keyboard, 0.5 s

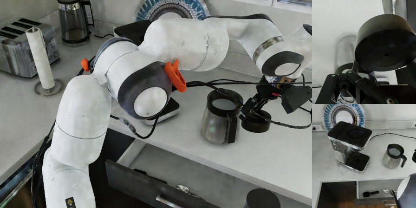R 306 694 810, -27 95 17, -74 -9 -67, 85. Camera 909, 0 63 78, 100 0 0

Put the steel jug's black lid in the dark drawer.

> d44 f82 s83 k5 e35 l3 x38
